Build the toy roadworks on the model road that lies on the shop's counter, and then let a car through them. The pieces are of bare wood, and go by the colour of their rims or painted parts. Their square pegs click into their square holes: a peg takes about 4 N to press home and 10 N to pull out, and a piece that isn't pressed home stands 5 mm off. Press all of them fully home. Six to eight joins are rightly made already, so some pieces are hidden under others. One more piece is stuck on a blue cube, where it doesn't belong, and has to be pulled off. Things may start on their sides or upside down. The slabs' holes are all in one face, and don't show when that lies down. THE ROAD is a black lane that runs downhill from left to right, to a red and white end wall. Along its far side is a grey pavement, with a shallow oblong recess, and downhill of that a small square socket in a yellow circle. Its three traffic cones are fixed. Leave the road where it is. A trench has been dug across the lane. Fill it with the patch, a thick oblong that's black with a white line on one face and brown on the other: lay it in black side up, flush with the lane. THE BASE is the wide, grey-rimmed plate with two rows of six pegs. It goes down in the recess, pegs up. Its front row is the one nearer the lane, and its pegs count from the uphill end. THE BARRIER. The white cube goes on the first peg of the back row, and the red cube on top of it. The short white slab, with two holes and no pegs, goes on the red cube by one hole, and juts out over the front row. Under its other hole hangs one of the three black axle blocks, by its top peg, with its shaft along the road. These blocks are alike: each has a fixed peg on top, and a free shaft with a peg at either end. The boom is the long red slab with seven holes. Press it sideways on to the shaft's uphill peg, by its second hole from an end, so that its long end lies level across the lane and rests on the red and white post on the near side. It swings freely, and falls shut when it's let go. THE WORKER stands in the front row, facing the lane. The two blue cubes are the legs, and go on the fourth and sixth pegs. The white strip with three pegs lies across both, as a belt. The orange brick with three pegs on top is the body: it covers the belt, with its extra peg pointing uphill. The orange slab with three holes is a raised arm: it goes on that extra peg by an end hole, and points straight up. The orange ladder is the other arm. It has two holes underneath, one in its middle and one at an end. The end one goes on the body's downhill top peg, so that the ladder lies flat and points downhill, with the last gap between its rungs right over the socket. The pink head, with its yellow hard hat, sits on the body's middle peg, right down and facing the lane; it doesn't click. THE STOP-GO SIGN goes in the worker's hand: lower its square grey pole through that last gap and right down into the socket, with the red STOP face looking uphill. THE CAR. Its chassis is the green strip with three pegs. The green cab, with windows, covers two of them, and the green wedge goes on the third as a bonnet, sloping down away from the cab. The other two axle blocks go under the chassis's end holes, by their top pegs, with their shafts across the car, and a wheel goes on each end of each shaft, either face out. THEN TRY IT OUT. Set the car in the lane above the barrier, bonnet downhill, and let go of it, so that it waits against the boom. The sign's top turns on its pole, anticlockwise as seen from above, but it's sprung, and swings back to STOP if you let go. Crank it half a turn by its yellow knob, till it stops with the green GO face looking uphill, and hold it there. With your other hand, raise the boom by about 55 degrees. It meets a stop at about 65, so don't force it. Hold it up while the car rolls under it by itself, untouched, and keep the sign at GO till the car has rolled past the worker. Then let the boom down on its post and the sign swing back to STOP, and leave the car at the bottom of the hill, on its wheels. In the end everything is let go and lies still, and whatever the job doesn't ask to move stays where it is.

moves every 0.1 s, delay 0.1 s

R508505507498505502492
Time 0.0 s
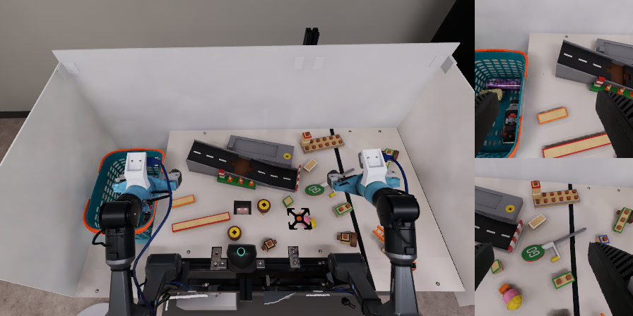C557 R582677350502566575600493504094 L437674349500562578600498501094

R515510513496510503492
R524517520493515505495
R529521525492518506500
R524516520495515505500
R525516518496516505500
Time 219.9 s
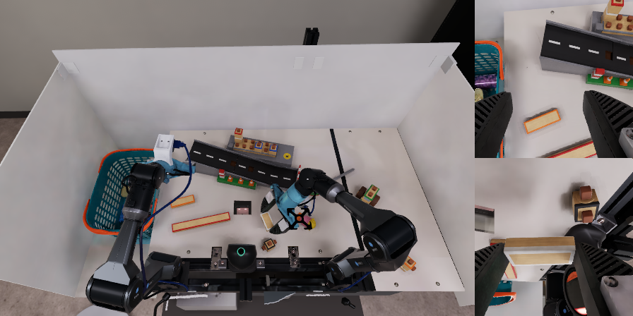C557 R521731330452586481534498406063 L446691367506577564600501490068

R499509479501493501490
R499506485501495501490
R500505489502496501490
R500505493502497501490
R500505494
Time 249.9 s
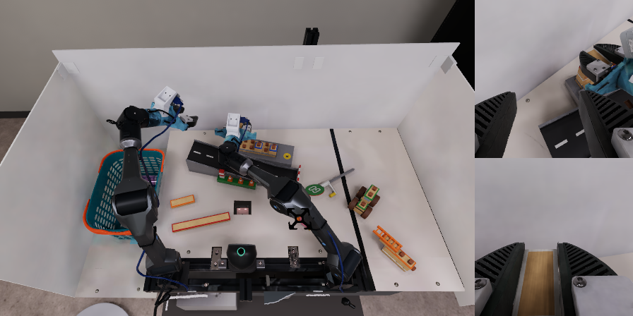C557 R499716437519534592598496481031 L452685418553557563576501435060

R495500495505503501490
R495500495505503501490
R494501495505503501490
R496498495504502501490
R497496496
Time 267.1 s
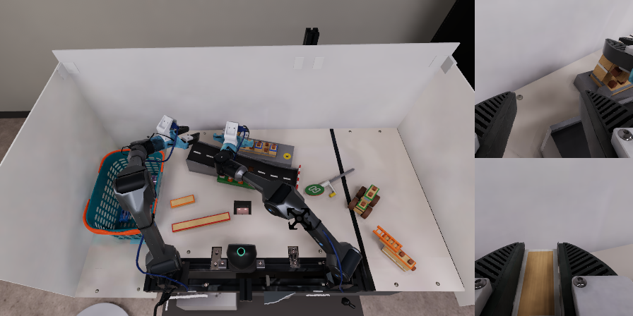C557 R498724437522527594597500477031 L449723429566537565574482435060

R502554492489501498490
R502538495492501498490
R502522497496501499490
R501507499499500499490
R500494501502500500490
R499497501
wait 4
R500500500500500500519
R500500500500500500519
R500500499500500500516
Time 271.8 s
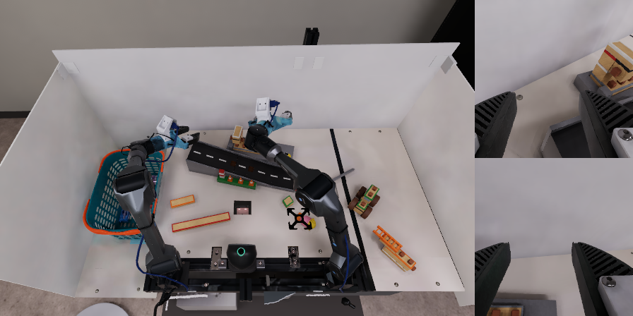C557 R539700431541543580589462475060 L449723429566537565574482435060

R540503493490504493500
R542504491489503492500
R547505490487503491500
R538505492490503493500
R538505491489503494500
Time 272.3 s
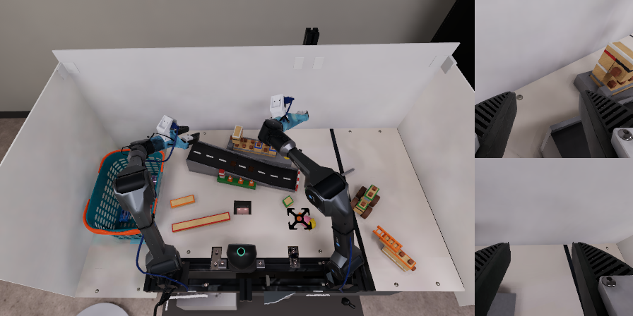C557 R554699429548549573584450478060 L449723429566537565574482435060

R540506488488503494500
R545506486487503493500
R538506488489503494500
R537506486489502494500
R539508484488502495500
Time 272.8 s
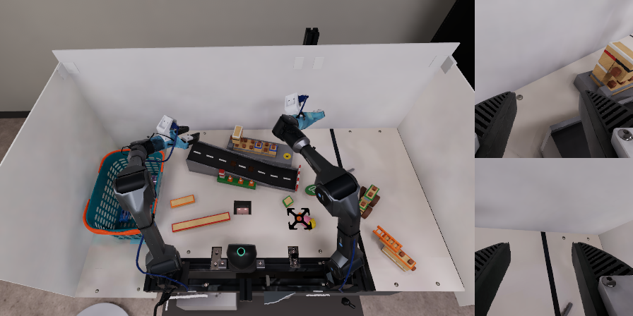C557 R569700426553554565580442483060 L449723429566537565574482435060

R543508482486502494500
R535507486489502496500
R534507484488502496500
R536509481487502496500
R541510477485502496500
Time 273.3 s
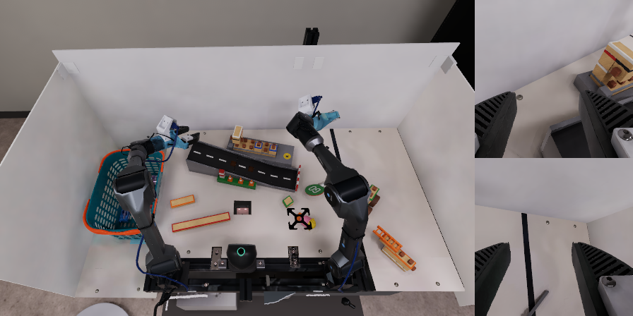C557 R583700421557559557576436490060 L449723429566537565574482435060

R534508481488501497500
R533509479488501497500
R534509477487501498500
R538511473485501498500
R530509479488501498500
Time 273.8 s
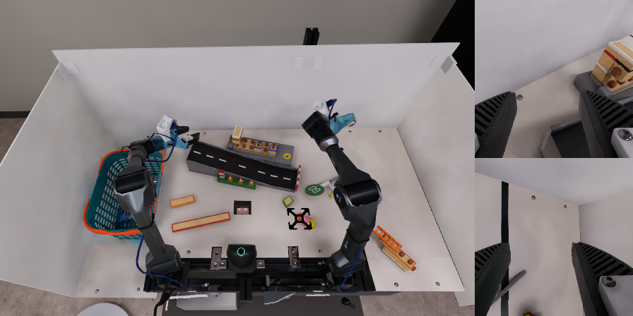C557 R597702413560565546574433500060 L449723429566537565574482435060

R529510477488501499500
R530511474487500499500
R534512469486500499500
R527510475488500499500
R526510474488500500500
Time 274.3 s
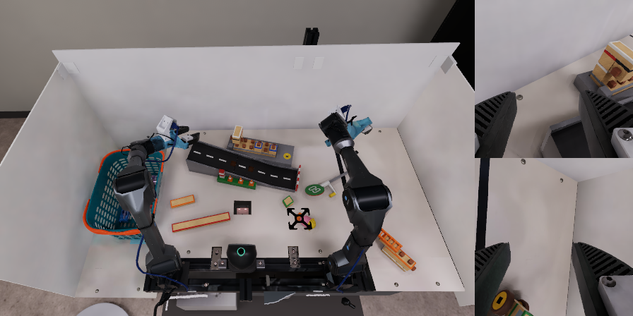C557 R610704403561571536573432510060 L449723429566537565574482435060

R527511471488500501500
R531513466486500502500
R524511473488500501500
R521511472488499502500
R521512467488499503500
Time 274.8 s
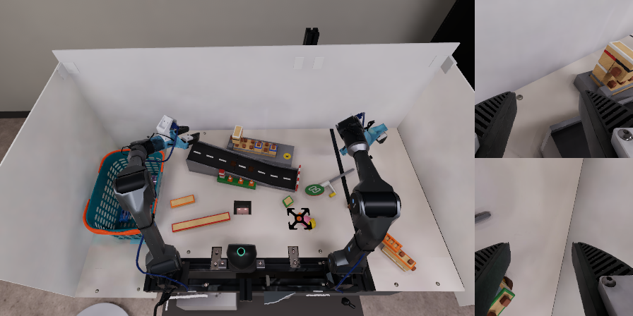C557 R621707393560576525573435521061 L449723429566537565574482435060

R525514461486499504500
R520511469489499503500
R518512469489499504500
R517513466488498505500
R519515460487498505500
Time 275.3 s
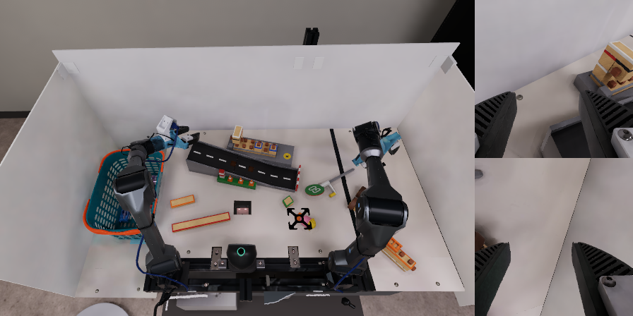C557 R629709381556581517576441529061 L449723429566537565574482435060

R514513467489498504500
R512513466489498505500
R512514463489498507500
R513516457488497508500
R509513465490498506500
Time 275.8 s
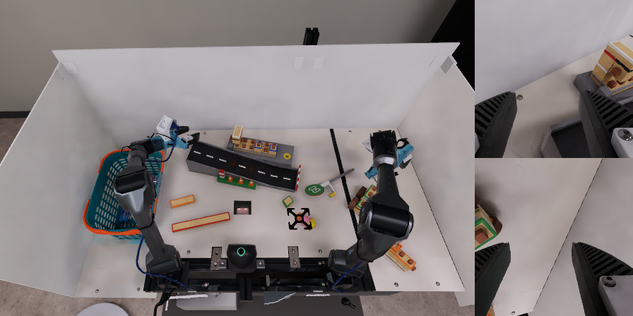C557 R635713368551586508578451539061 L449723429566537565574482435060

R506514465491497507500
R505515462491497509500
R505517456490496510500
R503514466492497508500
R499515466493497509500
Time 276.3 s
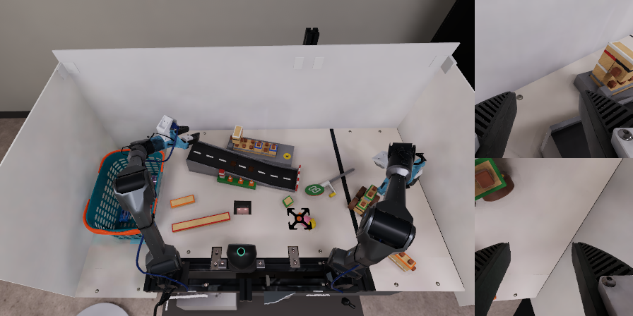C557 R639716353542591500580463547061 L449723429566537565574482435060

R497516463494496510500
R496518456493495512500
R497515467494496510500
R494515468496495510500
R490517465497495512500
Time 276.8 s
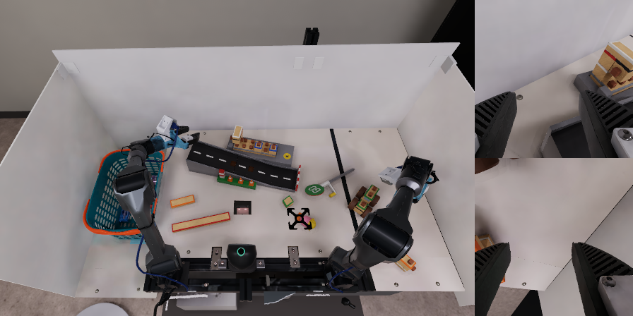C557 R640721339532595495581475553061 L449723429566537565574482435060

R487519459497494513500
R489516469498495511500
R487516472499495511500
R485517474501495511500
R483517474501495511500
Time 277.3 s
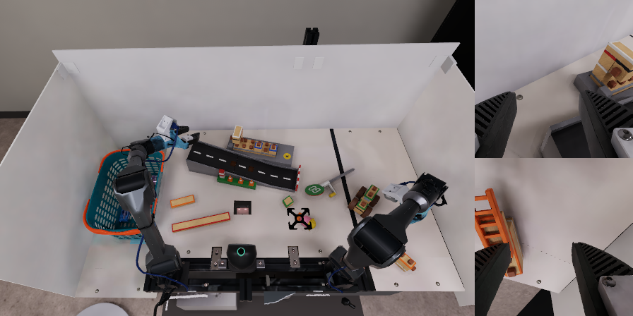C557 R637726325520598495580487558061 L449723429566537565574482435060

R484516478501495510500
R488512484501496508500
R489512488501497508500
R489511490502497507500
R490511492502498507500
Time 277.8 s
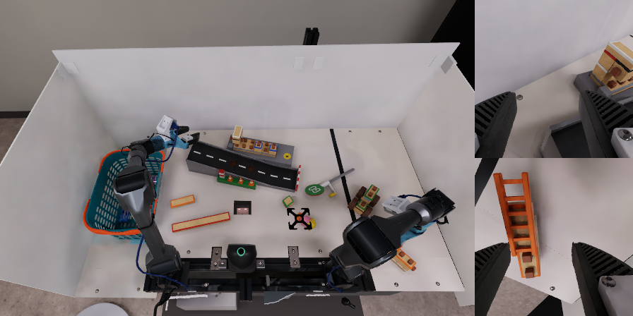C557 R633730317510599498578494562061 L449723429566537565574482435060

R491510494501498506500
R491510495501499506500
R491510494501499506500
R491511494501499506500
R493509496501499505500
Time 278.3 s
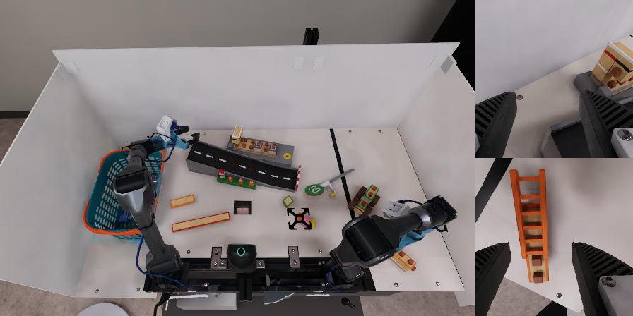C557 R631732314506600499577496563061 L449723429566537565574482435060

R494507498501499504500
R496505500501500503500
R496505500500500503500
R496505500500500503500
R496505500500500503500
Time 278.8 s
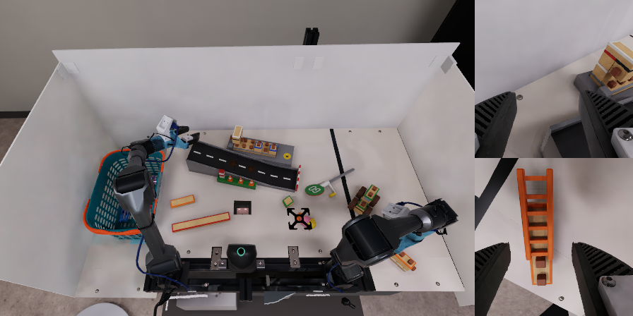C557 R630733314504600500577497564061 L449723429566537565574482435060

R497504500
R498503500
R498503500
R498502499
hold
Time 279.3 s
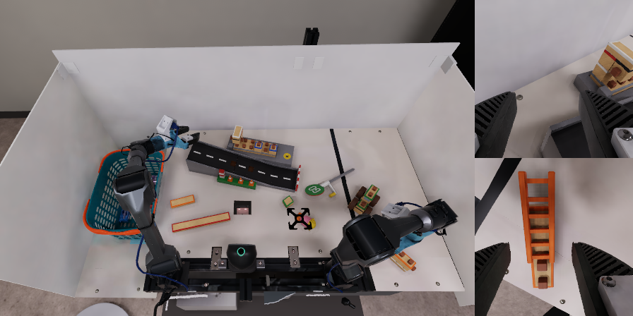C557 R629734314502600500577498564061 L449723429566537565574482435060

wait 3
R500510500
R499519500500500501500
R501527500
R505529502
R506520502
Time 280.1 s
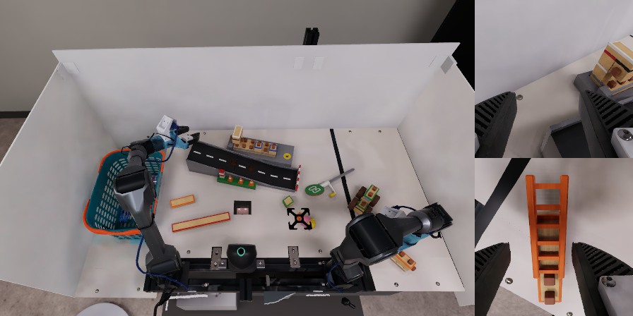C557 R627740313498600499577502564061 L449723429566537565574482435060

R506518502
R506516502
R504517502
R505514502
R505511502
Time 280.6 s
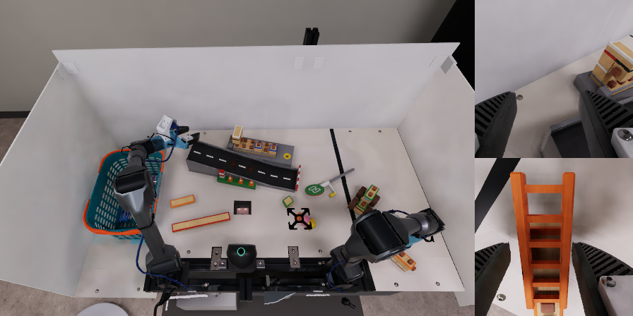C557 R627748313499600499577502564061 L449723429566537565574482435060

R505509502
R504509502
R504509502
R504509502
R504507502
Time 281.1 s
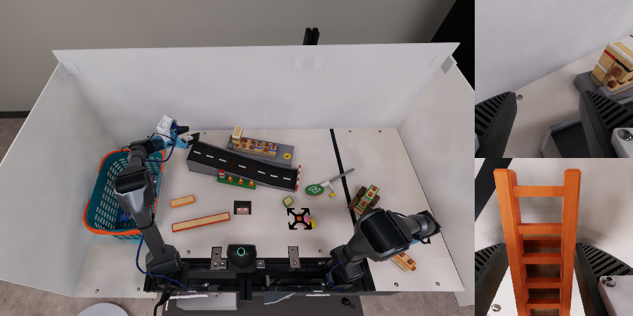C557 R628752313499600499577501564061 L449723429566537565574482435060

R504504502
R504502502
R504501502
R504500502
R503500502
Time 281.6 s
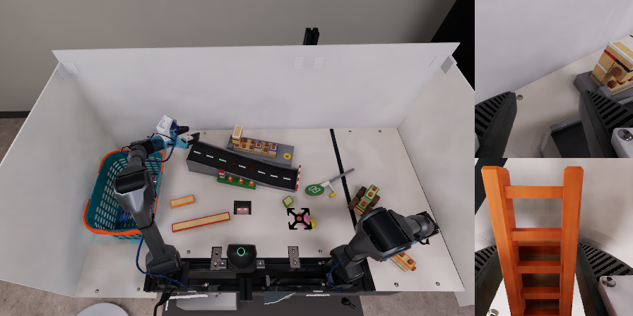C557 R628754313499600499577501564061 L449723429566537565574482435060

R503500502
R503500501
R502500501
hold
hold
hold
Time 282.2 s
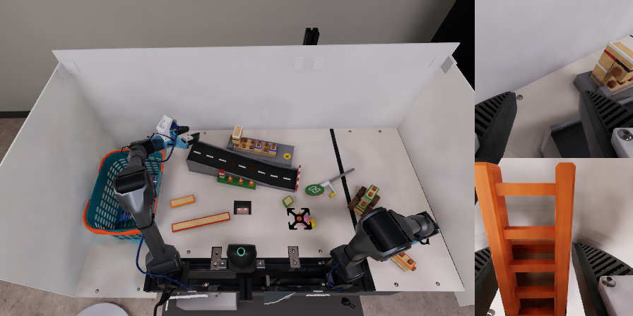C557 R629754313501600500577500564061 L449723429566537565574482435060

hold
R500500500499500500460
R500500500499500500460
R500500500500501500460
R500500499500501500470
R500500499500500500470
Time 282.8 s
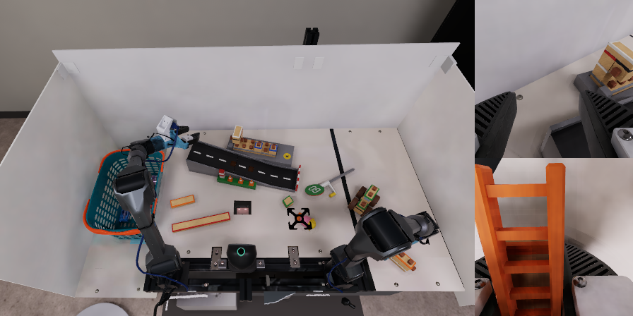C557 R629754313501600500577500564031 L449723429566537565574482435060

R500500500500500500470
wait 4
R501491503500501500490 L504494495493499497500
R503482506501502499490 L508488489486498493500
R507474517504506496490 L510486485481497492500
R510468527506508494490 L511485484481498493500
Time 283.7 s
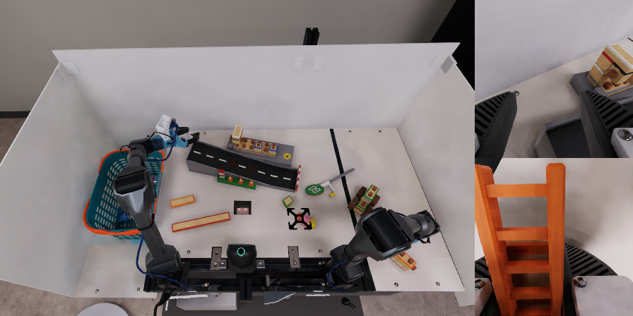C557 R629752314501600500578499563031 L449722427566540563575473439060

R509470528506508494490 L511489485484499495500
R506470531508509495490 L509493486485498496500
R503469533509510495490 L507495486486497496500
R501466537510511496490 L507495486485497496500
R501473527508509497490 L506495490489498497500
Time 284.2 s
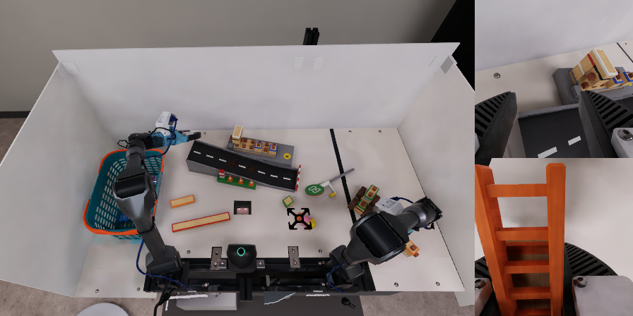C557 R632742326508599508584489553031 L452718422567548557574454451060

R498473527508509498490 L505496489489497498500
R495472530509510499490 L505497488489497499500
R493468536511511499490 L504497487487496498500
R494473528509508499490 L504497490490497499500
R491474528509509501490 L503498489490496499500
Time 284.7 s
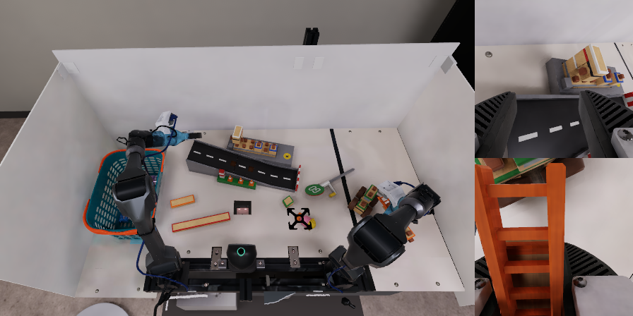C557 R630734338511598516590483541031 L453718418566554551574443464060

R487473530510510503490 L503499488489495499500
R485469535511512504490 L503499486487494499500
R488475526509508502490 L503500489490496499500
R486476526509508503490 L502502488489495500500
R481476528510509505490 L501502487488494500500
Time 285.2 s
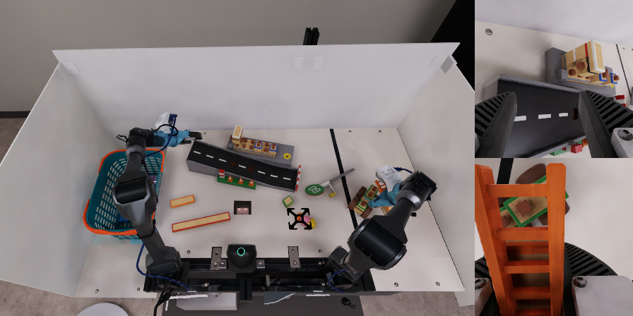C557 R625727349509597524595484528031 L454717414564560548575437479060

R478473532510511507490 L501502486487493500500
R473473534510512509490 L501503485486492499500
R471474533510512511490 L500505484485491500500
R472478530509511511490 L500505484486491500500
R470481529507510512490 L499507483485490500500
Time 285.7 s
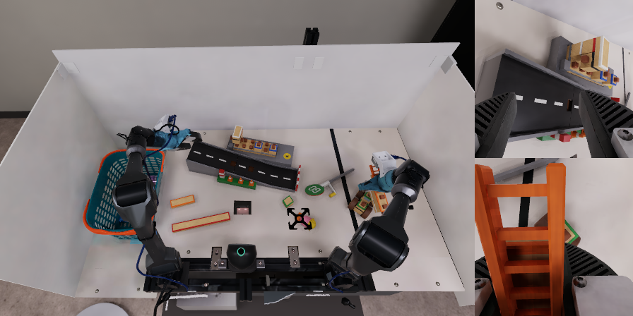C557 R616720360503594533599493512031 L453718409560567543575434500060

R467483529506510514490 L498507482485490500500
R470485525504509513490 L498507484486491500500
R468486524503510514490 L497507483486490501500
R465487524503510515490 L497508482486488501500
R468489521502509514490 L497507484488489501500
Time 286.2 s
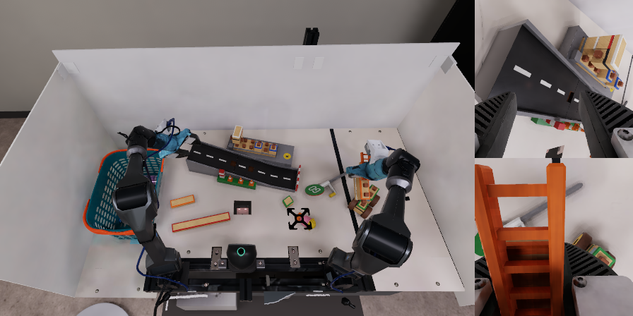C557 R603716370492592538600510498031 L452720404555575537572435523060

R466490520501509515490 L496508484487489502500
R463491520500509516490 L495509483486488502500
R468491517500508514490 L496508484488489502500
R465492517499508515490 L495508483488488502500
R462492517498509516490 L494509483488487502500
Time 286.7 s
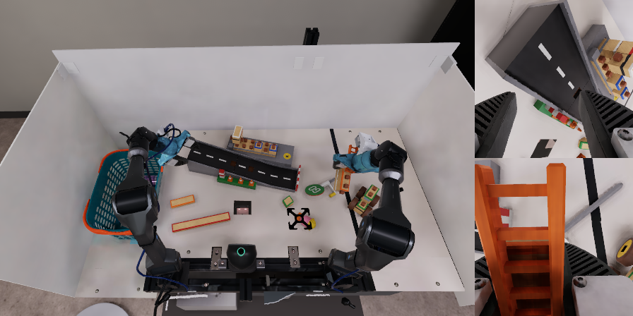C557 R590716377479590538595529485031 L451722398548581532567442546060

R467493514498508513490 L495508485489489502500
R464494513496508514490 L494509483489488503500
R461495513496508515490 L494509482488486503500
R467494512497507513490 L494508484490488503500
R464495511495507514490 L493509484490487503500
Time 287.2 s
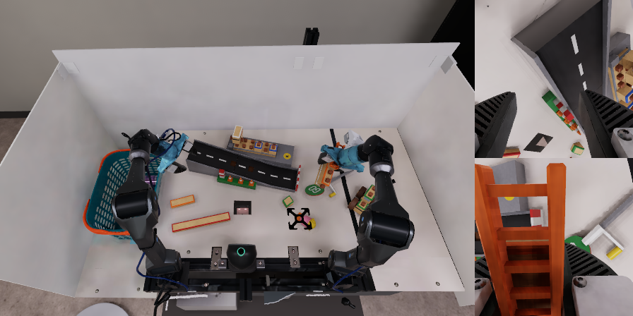C557 R575717381466588535585544472031 L449725392542587527558452566060

R462495512494508514490 L492510482489486504500
R467495511496507512490 L493509484490488504500
R464496508494507513490 L492509483490486504500
R461496508494508514490 L491510482490485504500
R467496508494507512490 L492509484492487504500
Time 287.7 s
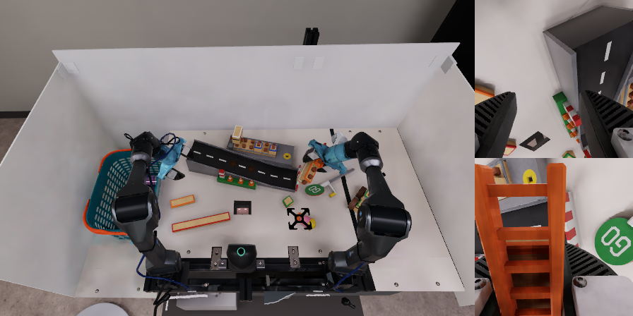C557 R561718383455585528574553458031 L446728386534592521545464582060

R464497507493507512490 L491510483491487505500
R461498506492508512490 L491510482491486505500
R467497506494507510490 L492509484492487505500
R464497504492507511490 L491510483492486505500
R461498503491507512490 L489511481492485506500
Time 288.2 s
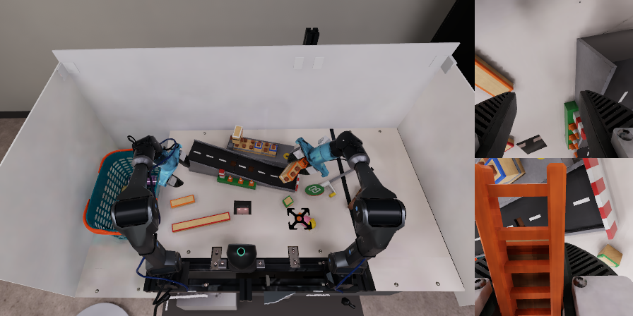C557 R546721383446581521561556444031 L443731380526595516529477593060

R466497503492507511490 L490509483493487505500
R463497501491507511490 L489510483493485506500
R461498498490508511490 L489511482493484506500
R465498498491507509490 L490510483494486506500
R463500495489507509490 L489511482494486506500
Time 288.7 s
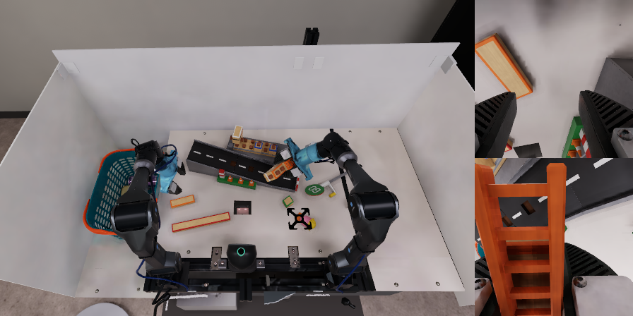C557 R532723382437577514548553430031 L440734373518598509510489599060

R461501493487507510490 L488512482494485507500
R465501493488506509490 L489511484495486507500
R467500492489506508490 L488512484495486507500
R471499493491505507490 L489512486496488507500
R474499493492505506490 L490512487497489506500
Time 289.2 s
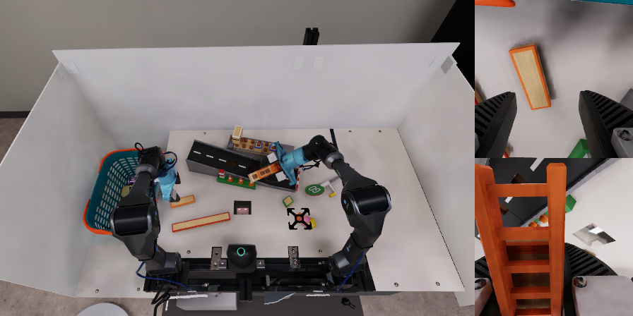C557 R519726378431572507538543418031 L437738365510599502491499600060

R478498494493504505490 L491511489498491506500
R483497496495504504490 L492510491499492505500
R486496498496503504490 L493510493499494505500
R489496499497503503490 L494510495500496504500
R491496499498502503490 L495509496500497504500
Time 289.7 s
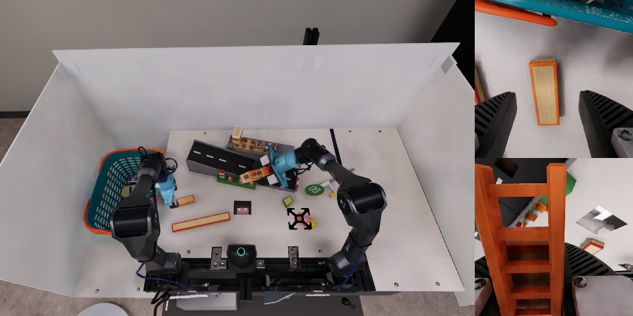C557 R512727375429570504532537413031 L435742361505600499478502598060

R491495498498502503490 L495509496500497503500
R491495498498502503490 L495509495500497503500
R491495499498502503490 L495509495500497503500
R493495500 L496507497500499503500
R496495501 L496504499
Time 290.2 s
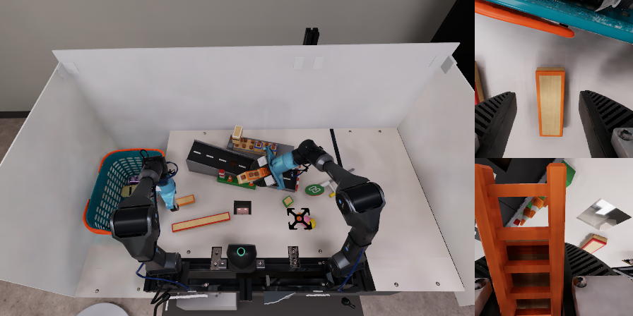C557 R509727374428569503530535411031 L434745359503600497473503596060

R497495501 L497502500
R497495501 L497502500
R498495501 L497502500
R498496500 L497502500
R499497500 L498502500
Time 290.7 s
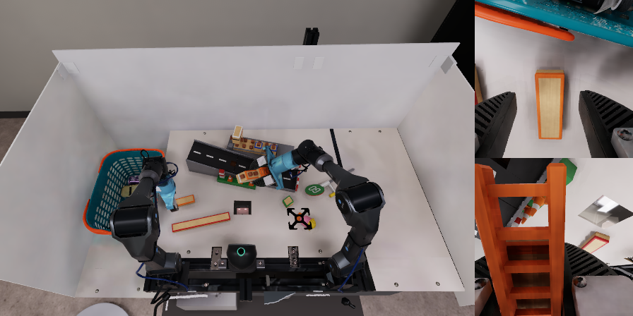C557 R508727375427568503529535411031 L433745359502600498473503596060

R500498500
R500498500
hold
hold
hold
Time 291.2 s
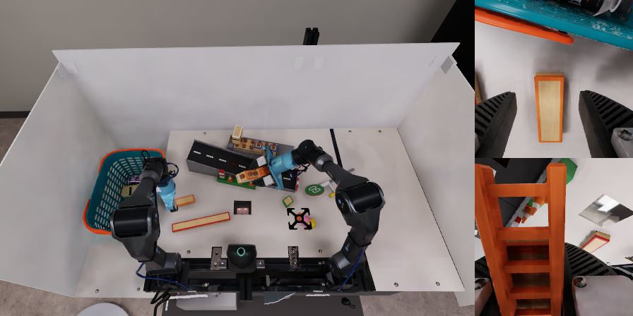C557 R508727375427568503529535411031 L433746359501600498474502596060

hold
L500505500
L500509501
L500511501
L500509501
L500510500
L500510500
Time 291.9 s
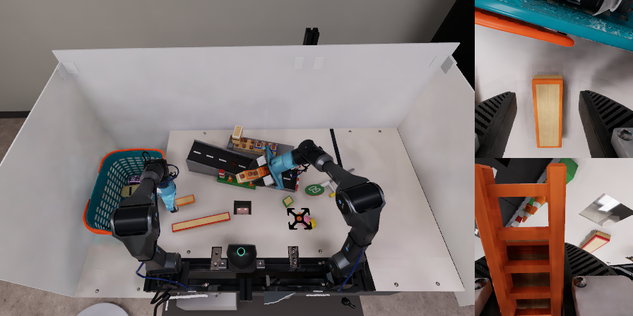C557 R508727375427568503529535411031 L433748359501600499474501596060

L500512500
L500512500
L500509500
L500506499
L500504499
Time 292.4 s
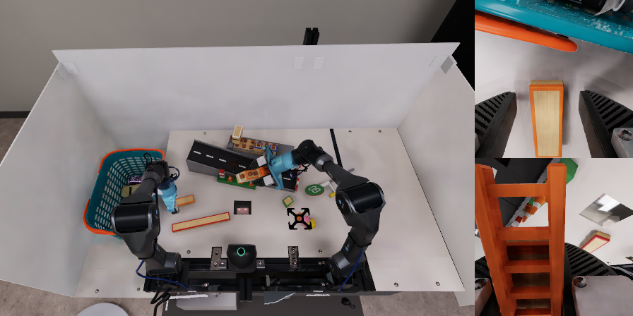C557 R508727375427568503529535411031 L433751359500600499474501596060

L500503499
L500503499
L500503499
L500502499
hold
hold
